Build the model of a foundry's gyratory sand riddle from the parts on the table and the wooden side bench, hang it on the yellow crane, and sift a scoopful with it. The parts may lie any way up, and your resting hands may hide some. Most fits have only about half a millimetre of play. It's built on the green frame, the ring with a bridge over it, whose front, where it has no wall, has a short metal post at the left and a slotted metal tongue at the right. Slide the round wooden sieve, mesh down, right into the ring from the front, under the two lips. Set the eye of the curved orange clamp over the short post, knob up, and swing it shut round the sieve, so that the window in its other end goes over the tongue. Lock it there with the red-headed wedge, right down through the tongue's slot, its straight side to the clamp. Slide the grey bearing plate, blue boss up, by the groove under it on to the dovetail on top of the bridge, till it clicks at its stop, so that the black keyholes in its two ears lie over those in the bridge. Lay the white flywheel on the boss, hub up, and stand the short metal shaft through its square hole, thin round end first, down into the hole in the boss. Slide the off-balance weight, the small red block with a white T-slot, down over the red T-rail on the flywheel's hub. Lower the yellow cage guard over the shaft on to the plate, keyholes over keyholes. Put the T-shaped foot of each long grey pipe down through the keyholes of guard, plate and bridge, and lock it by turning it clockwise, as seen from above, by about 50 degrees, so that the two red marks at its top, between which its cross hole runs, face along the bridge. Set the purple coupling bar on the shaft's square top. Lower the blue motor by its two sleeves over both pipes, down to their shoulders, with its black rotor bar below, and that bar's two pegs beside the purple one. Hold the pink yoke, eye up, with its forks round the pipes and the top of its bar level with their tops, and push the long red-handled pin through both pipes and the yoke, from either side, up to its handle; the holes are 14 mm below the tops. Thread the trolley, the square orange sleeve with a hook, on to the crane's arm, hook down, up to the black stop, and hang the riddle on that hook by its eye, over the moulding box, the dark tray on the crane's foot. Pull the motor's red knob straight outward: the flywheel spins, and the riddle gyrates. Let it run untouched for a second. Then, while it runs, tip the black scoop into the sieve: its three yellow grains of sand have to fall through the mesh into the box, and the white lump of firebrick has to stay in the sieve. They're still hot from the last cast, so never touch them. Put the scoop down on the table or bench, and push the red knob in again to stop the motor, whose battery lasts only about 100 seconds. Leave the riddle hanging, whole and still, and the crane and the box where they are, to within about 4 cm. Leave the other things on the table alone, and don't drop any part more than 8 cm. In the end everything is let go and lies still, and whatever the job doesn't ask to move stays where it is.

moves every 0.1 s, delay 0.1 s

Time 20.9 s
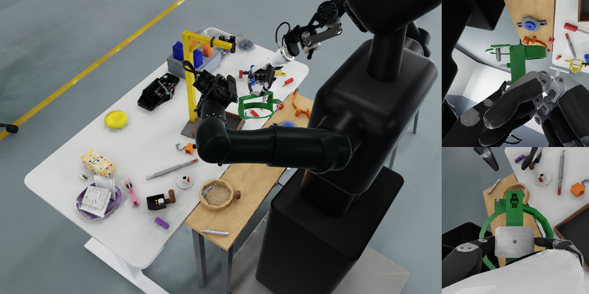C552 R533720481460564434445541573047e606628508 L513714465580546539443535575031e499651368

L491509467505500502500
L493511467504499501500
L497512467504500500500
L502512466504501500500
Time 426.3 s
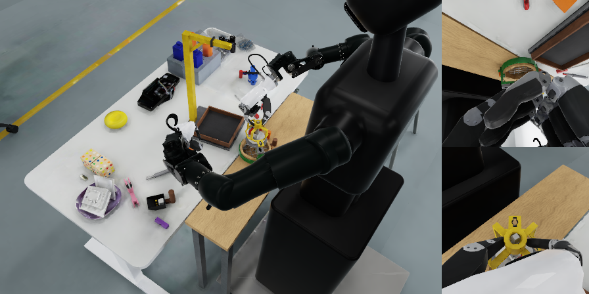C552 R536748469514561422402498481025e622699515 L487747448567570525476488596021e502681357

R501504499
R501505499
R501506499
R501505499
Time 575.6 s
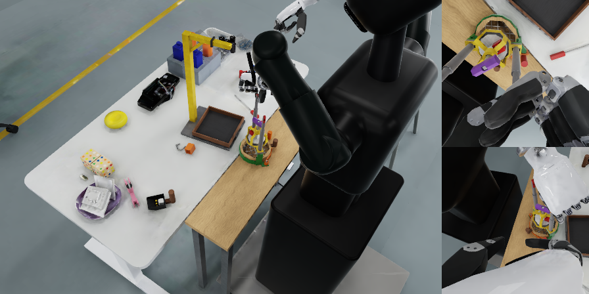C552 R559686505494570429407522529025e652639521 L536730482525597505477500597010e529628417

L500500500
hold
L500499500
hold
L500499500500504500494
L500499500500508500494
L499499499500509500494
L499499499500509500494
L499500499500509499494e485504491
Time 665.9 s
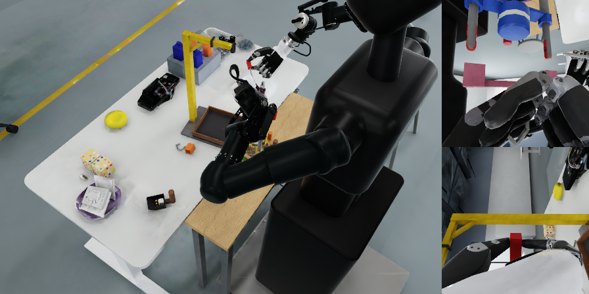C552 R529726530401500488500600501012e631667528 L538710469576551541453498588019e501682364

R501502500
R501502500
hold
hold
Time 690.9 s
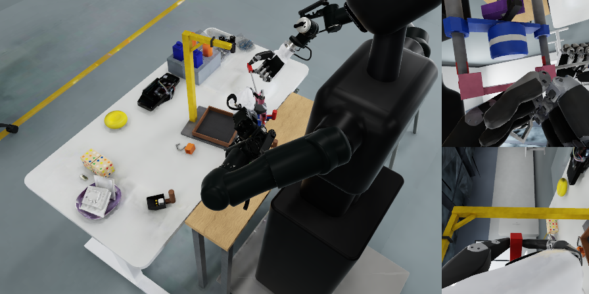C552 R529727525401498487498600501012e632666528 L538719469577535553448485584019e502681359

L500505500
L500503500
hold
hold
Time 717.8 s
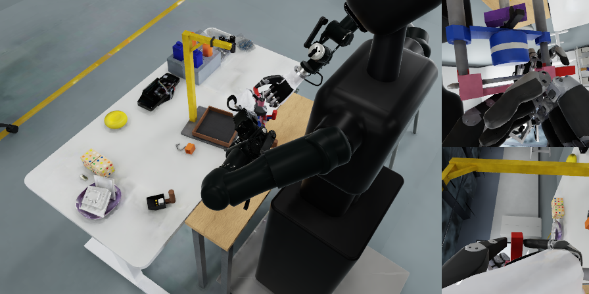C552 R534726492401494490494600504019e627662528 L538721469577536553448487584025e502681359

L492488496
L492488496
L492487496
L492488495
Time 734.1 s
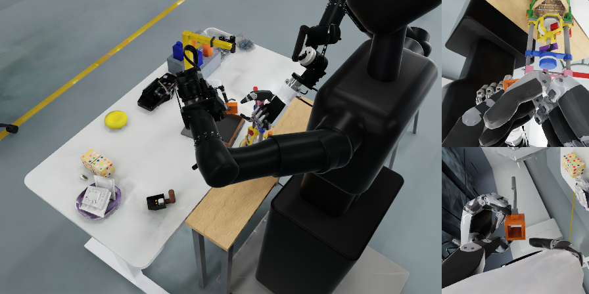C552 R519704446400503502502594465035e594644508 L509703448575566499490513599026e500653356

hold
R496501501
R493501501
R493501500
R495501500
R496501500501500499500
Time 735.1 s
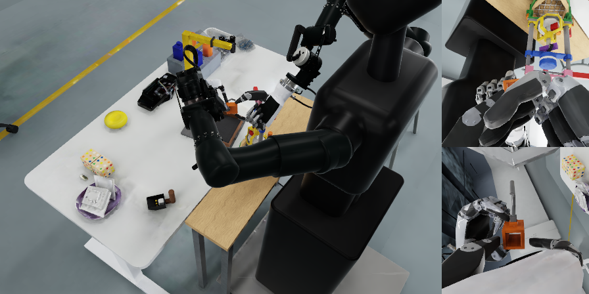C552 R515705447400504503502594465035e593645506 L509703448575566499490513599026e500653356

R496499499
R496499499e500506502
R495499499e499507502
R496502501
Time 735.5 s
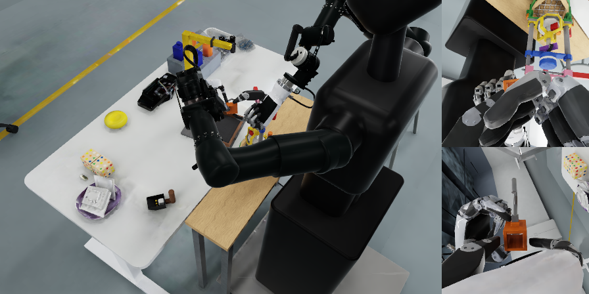C552 R513705446400503503502594466035e592645506 L509703448575566499490513599026e500653356

R496500500
R496499499
R496499499
R497500499500499500462
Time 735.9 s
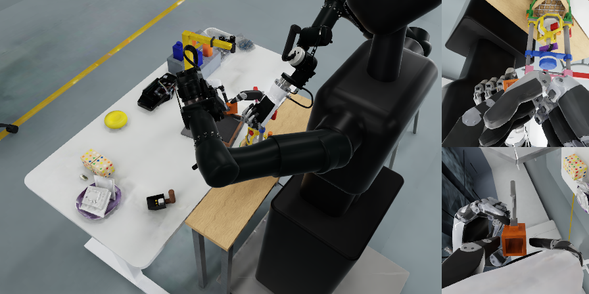C552 R512705447400503503502594466035e592646506 L509703448575566499490513599026e500653356

R499500499500499500462
R500500500500500500478
R500500500500500500478
R500500500500500500478
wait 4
L500500500500500500519
L500500500500500500519
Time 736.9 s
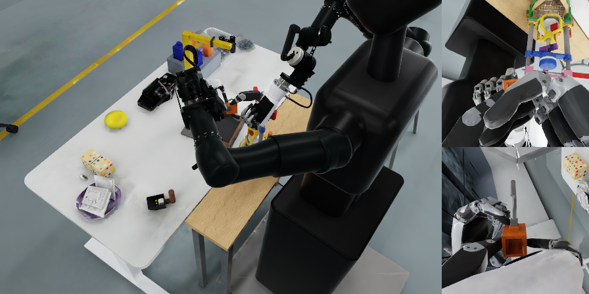C552 R511705446400503502502594466025e591647506 L509703448575567499490513599026e500653357

L492494500500500500515
L484488500500500500505
L480484501
L480483501
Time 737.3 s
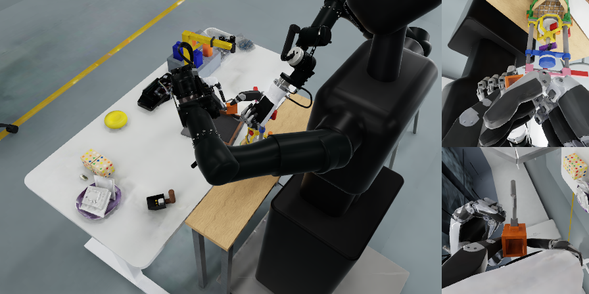C552 R511705446400503502502594466025e591647506 L505700447575566498491513599035e500652358

L488490501e501490504
L495497501e501492501
L498501500
L498500500
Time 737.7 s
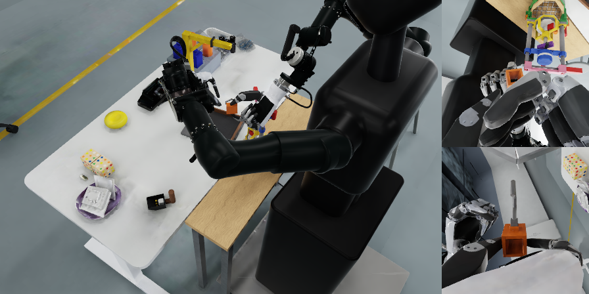C552 R511705446400503502502594466025e592647506 L502696448575566498491513599035e500649359

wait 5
R502486509493502502490
R504473518485505503490
R504468526482507504490
R504470527483507504490e531515528
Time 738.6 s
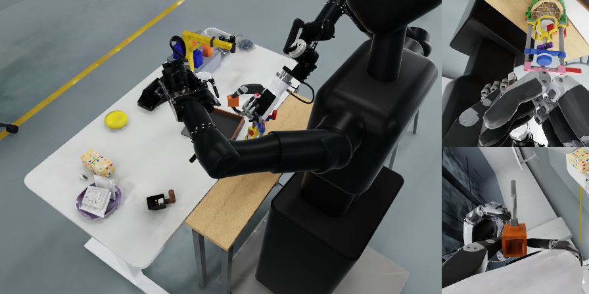C552 R512698450400501505498588453025e597647511 L501696448575566499490513599035e500649359

R505472527483507504490e531520526
R506479529483508503490
R505480527482507503490
R505480525482507504490
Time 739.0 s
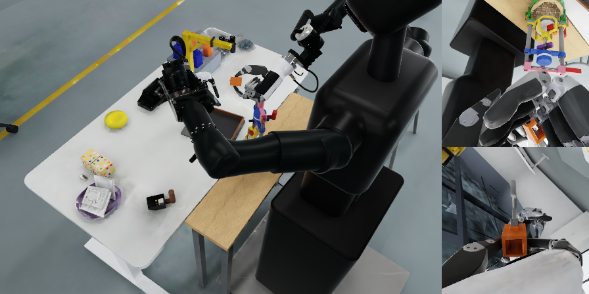C552 R514686459401498514489574433025e608653520 L501696448575566499490513599035e500649359

R505484526483507504490e526524514
R506487525483506504490e525528512
R506498523485506501490
R504499518487505501490
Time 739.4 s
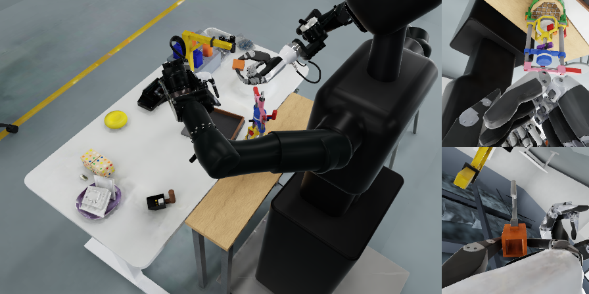C552 R516679468403496523479554419025e618660525 L501696448575566499490513599035e500649359

R503497515489504502490
R502499511493503502490e510519502
R503500511492503502490e511523502
R504506512489503501490
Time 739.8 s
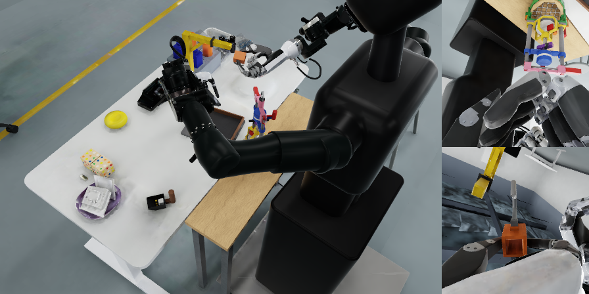C552 R517676473404496528472542413025e623665527 L501696448575566499490513599035e500649359

R504503515488504501490
R502501511493503501490
R503502510493503501490e509519499
R503502512490503502490e511524498
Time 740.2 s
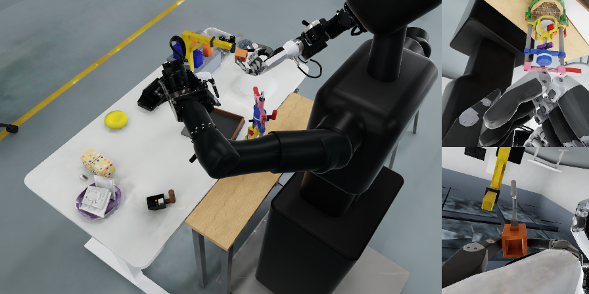C552 R518676477406498533468530410025e627671527 L501696448575566499490513599035e500649359

R504510513488503501490
R502506509493503501490
R502504510494503501490
R502503510493502502490e508518496
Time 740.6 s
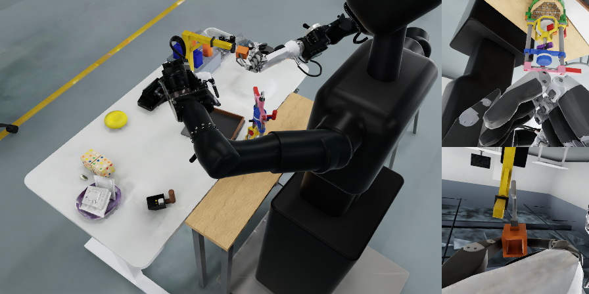C552 R519678481407500537464517408025e630678526 L501696448575566499490513599035e500649359

R502503508495502501490e507519495
R502509505495502499490
R502504505494501500490
R502503506494502501490
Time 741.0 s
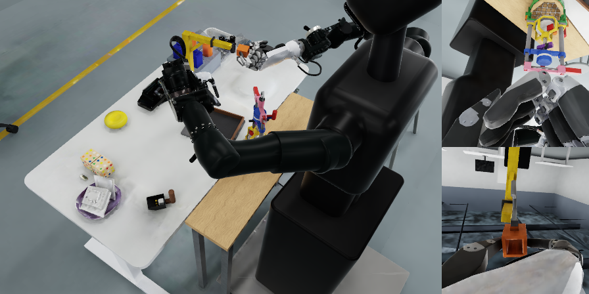C552 R520679484408501539461510408025e633683525 L501696448575566499490513599035e500649359

R501503508494502501490e505516494
R501502504496501501490e504516494
R500507503497501500490
R499503504497501500490
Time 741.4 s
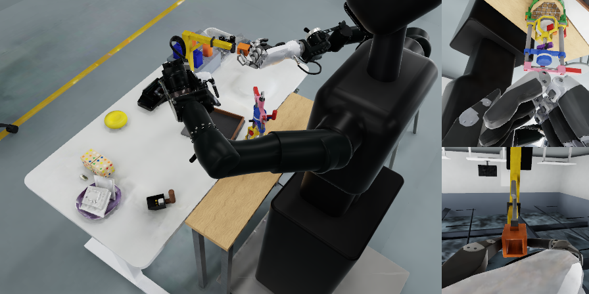C552 R520679487409502541459503409025e634688523 L501696448575566499490513599035e500649359

R497501505
R496500504e498512495
R496500502499500501490e498514493
R497505500
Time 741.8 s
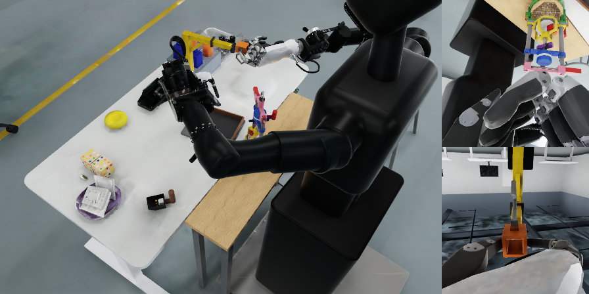C552 R519679488409502542458501409025e634690522 L501696448575566499490513599035e500649359

R497502501
R496500502
R495499502
R495498501e496510495
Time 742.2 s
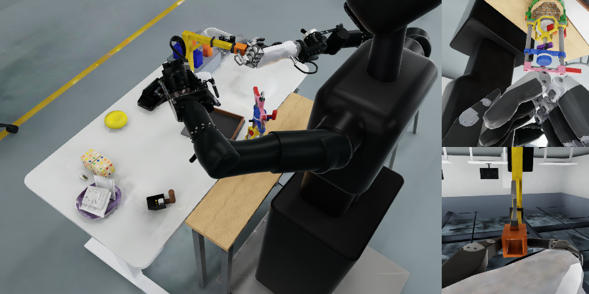C552 R518680489409503542458500409025e633692521 L501696448575566499490513599035e500649359

R496498501e496511493
R496503500
R496501501
R496500502
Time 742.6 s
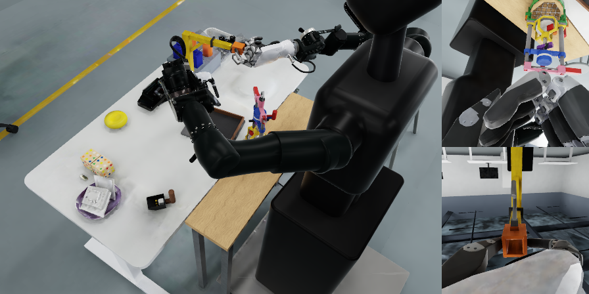C552 R516680490409503542458500409025e632695520 L501696448575566499490513599035e500649359

R497499501
R499498500e498505497
R500498499e499505497
R500501498
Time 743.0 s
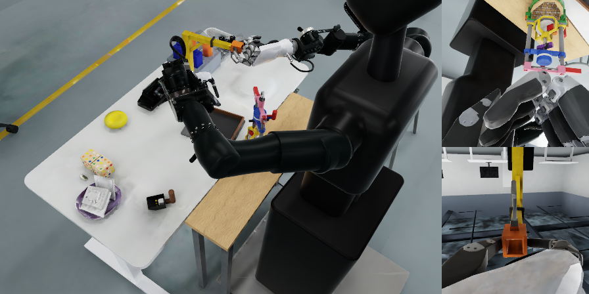C552 R515680490409502542458500409025e631696519 L501696448575566499490513599035e500649359

hold
hold
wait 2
R500500501497501501490
R501501501495503502490
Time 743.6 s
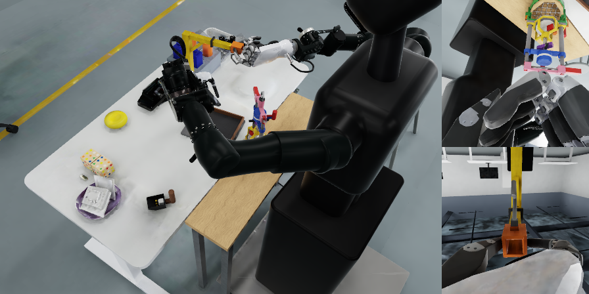C552 R515680490409503542458499409025e631696519 L501696448575566499490513599035e500649359

R501502500496502501490
hold
hold
hold
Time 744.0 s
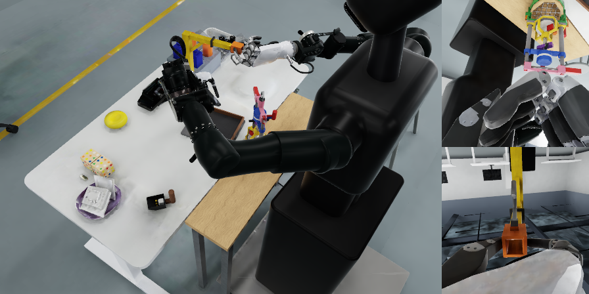C552 R515680490410503544456495410025e631698518 L501696448575566499490513599035e500649359

R499500501
R497500502
R496500503
R496499502
R496498502e496507495
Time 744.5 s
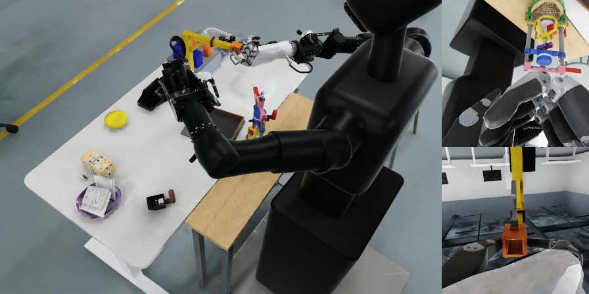C552 R514681491410504544456495410025e631698517 L501696448575566499490513599036e500649359

R496499501e496508494
R496500501
R496499502
R496499502
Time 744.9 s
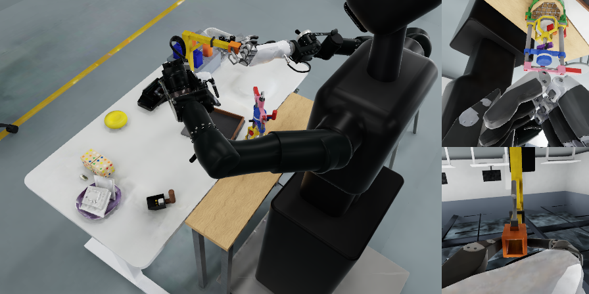C552 R513680491410504543457495410025e629700516 L501696448575566499490513599036e500649359

R496499503
R496499503
R496499503e496506495
R497499502e497506495
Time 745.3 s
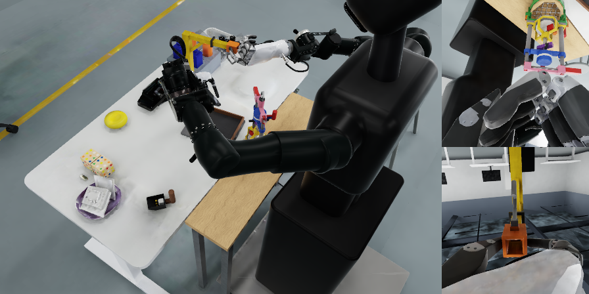C552 R512680492410504543457495410025e628700516 L501696448575566499490513599036e500649359

hold
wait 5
R499499502
R497499502
R496499503
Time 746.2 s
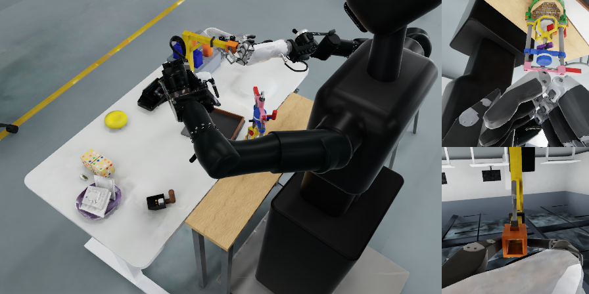C552 R511680492410504543457495410025e627701515 L501696448575566499490513599036e500649359

R495499503
R496499503
R500500500
R500500500
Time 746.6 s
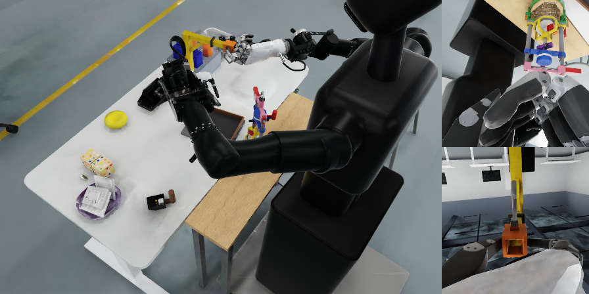C552 R509680493410504543457495410025e626701515 L501696448575566499490513599036e500649359

hold
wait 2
R500501499
R501502498
R501502498
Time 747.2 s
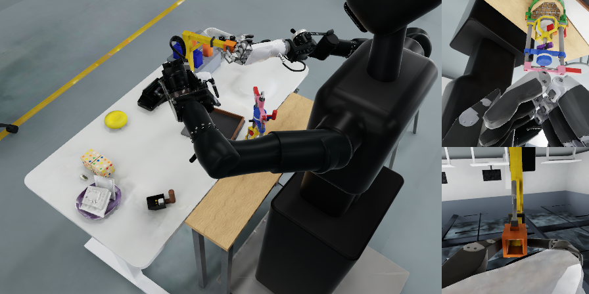C552 R509680493410503544456495410025e626701515 L501696448575566499490513599036e500649359

R501502498
R500502498
R500502499
R500502499
R500502499
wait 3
R500501499500499499519
R500501499500499499519
R500500500500500500515
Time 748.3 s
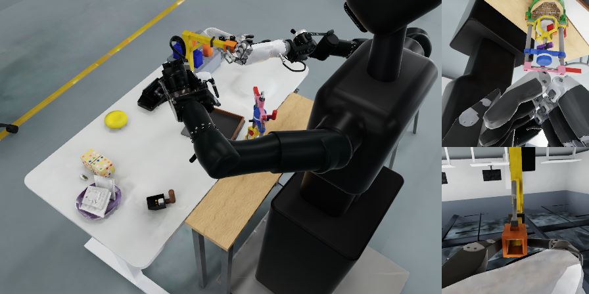C552 R510681492410504543457495410029e626701514 L501696448575566499490513599036e500649359

R500500500500500500500
hold
hold
hold
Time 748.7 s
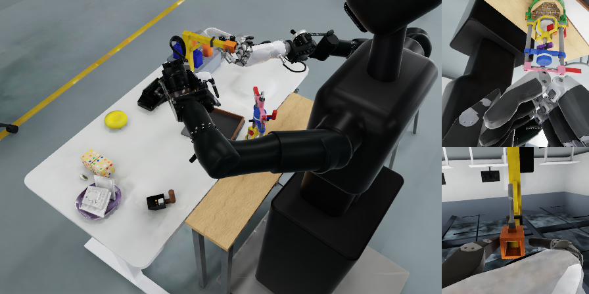C552 R510681492410504542457495410034e626701514 L501696448575566499490513599036e500649359

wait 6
R502499500
R503499499
R504499499
R505499500
R503499500
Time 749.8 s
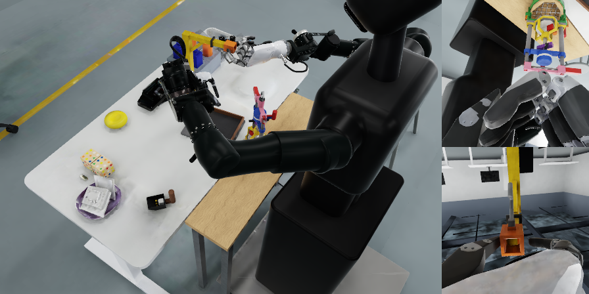C552 R511681491409504542458496410034e627702514 L501696448575566499490513599036e500649359

R503500500e502507495
R504499500e502508494
R504501497
R504499498500501501500
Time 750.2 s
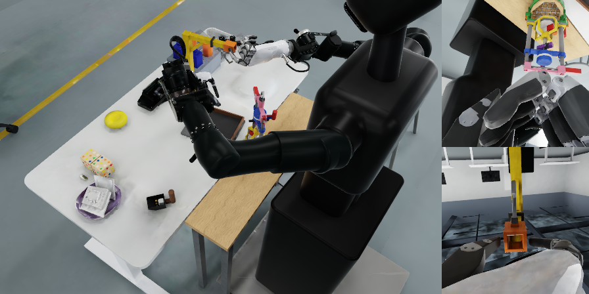C552 R512681491410504542457496410034e628703513 L501696448575566499490513599036e500649359

R503499499
R503500499
R504500499
R504499500
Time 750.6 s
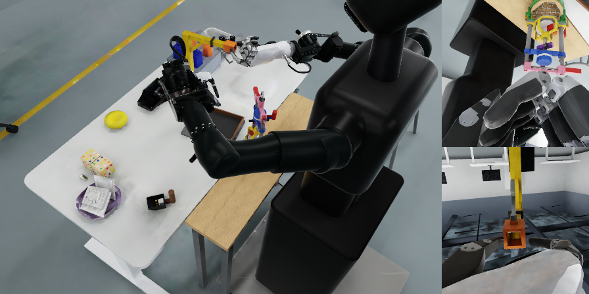C552 R514681490410504543457495410034e629704513 L501696448575566499490513599036e500649359

R504499500
R503499500
R503499500e502506495
R504499500e503506495
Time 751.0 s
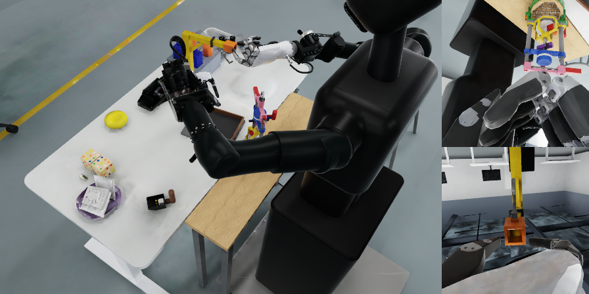C552 R515680490410503543457496410034e630704513 L501696448575566499490513599036e500649359

R504501497
R505500498
R503499500
R501500501500501501482
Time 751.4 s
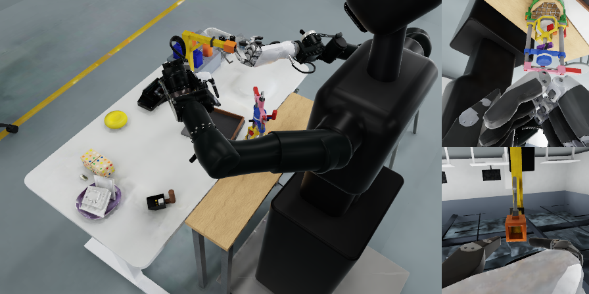C552 R516680490410503543457496410034e631705512 L501696448575566499490513599036e500649359

R500500501500501501482
R500500499499500500491
hold
hold
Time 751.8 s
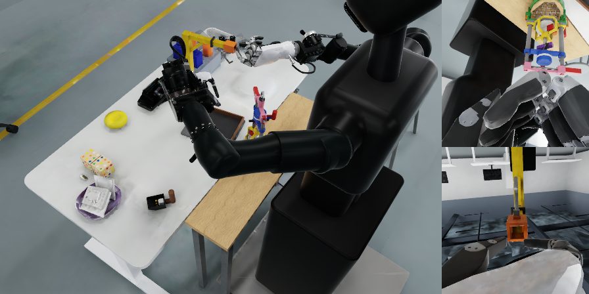C552 R517680490410503544456495410020e632706512 L501696448575566499490513599036e500649359

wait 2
R499500501
R497500502
R496500502
R495499502
R497499501
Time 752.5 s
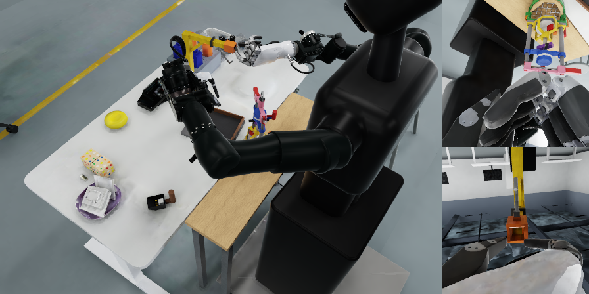C552 R516680490410503544456495410020e631706512 L501696448575566499490513599036e500649359

R497500501
R496500501e496504496
R495500501e495504496
R496500501
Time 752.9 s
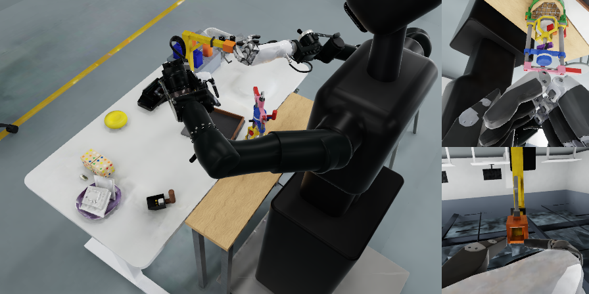C552 R514680491410503544456495410020e629706511 L501696448575566499490513599036e500649359

R497501501
R497500501
R496500502
R496499502
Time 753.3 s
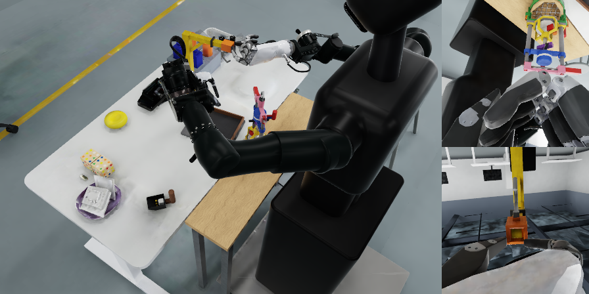C552 R513680491410503544456495410020e628706511 L501696448575566499490513599036e500649359

R496499502
R497499501
R497500501
R496500501
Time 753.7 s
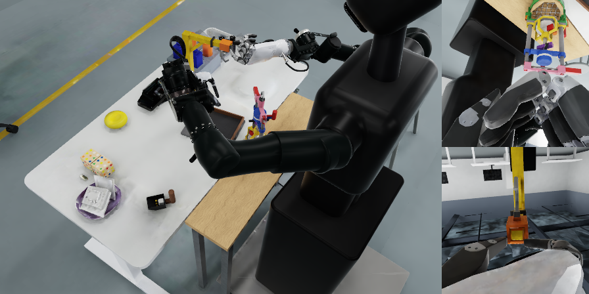C552 R512680492410503544456495410020e627706511 L501696448575566499490513599036e500649359

R495500501
R495499501
R497499500
R497500501
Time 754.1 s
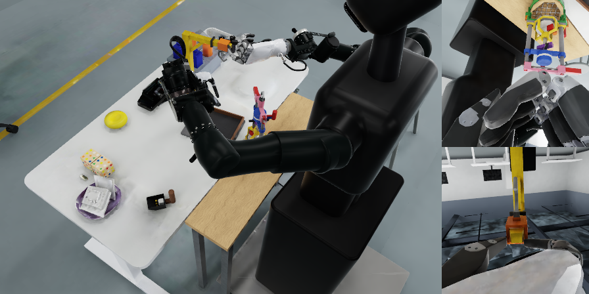C552 R510680493410503544456495410020e626706511 L501696448575566499490513599036e500649359

R496500501
R496500502
R496500502
R497500501
